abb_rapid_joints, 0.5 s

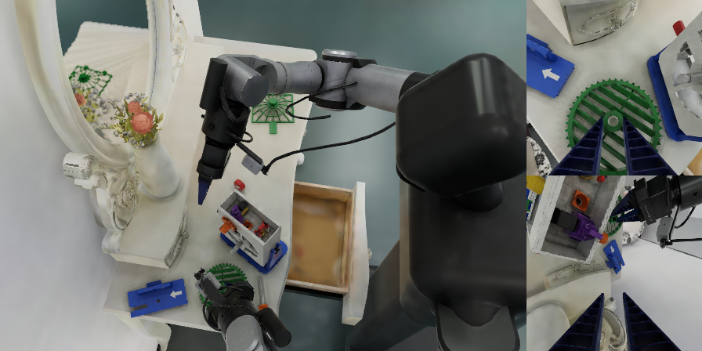R joints -57 -43 19 -92 -77 85 135, 475 -74 257, 15 56 -81, -2 82 57, 26. L joints -79 59 -108 -101 5 12 -7, 421 69 58, 42 -57 -71, -65 -73 20, 25. Camera 280 334 1124, 7 -49 -87, -99 -14 0
T_ROB_R: MoveAbsJ [-57.1,-42.8,19.3,-92.1,-77.3,85.4,134.5], vmax, fine, tool0;
T_ROB_R: g_MoveTo 25.7;
T_ROB_L: MoveAbsJ [-78.6,58.9,-107.6,-101.2,5.1,11.7,-6.6], vmax, fine, tool0;
T_ROB_L: g_MoveTo 25.3;

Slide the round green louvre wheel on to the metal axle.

T_ROB_R: g_MoveTo 25.4;
T_ROB_L: MoveAbsJ [-87.2,58.0,-116.5,-93.4,23.6,-6.5,-13.2], vmax, fine, tool0;
T_ROB_L: g_MoveTo 0.0;
